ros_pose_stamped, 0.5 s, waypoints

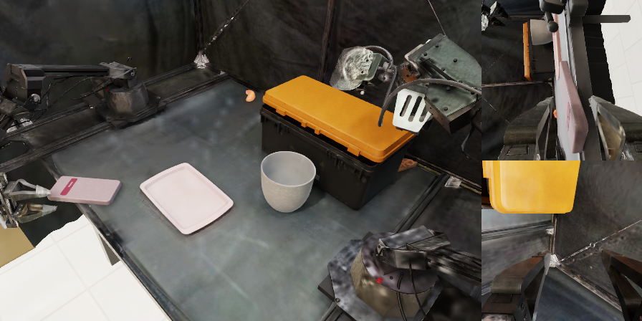R 197 -365 291, 73 13 -67, 66 12 74, 58. L -370 206 19, 76 -63 -15, -13 8 -99, 44. Camera -435 -523 610, 54 55 -63, 72 -70 0
right_pose: {position: {x: 0.1973, y: -0.3649, z: 0.2915}, orientation: {x: 0.587, y: 0.701, z: 0.310, w: 0.260}}
right_gripper: {position: 0.0576}
left_pose: {position: {x: -0.3700, y: 0.2063, z: 0.0186}, orientation: {x: -0.330, y: 0.683, z: -0.593, w: 0.269}}
left_gripper: {position: 0.0443}

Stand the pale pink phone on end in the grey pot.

right_pose: {position: {x: 0.1971, y: -0.3648, z: 0.2913}, orientation: {x: 0.587, y: 0.702, z: 0.310, w: 0.259}}
right_gripper: {position: 0.0563}
left_pose: {position: {x: -0.3474, y: 0.2289, z: 0.0095}, orientation: {x: -0.362, y: 0.664, z: -0.575, w: 0.312}}
left_gripper: {position: 0.0438}
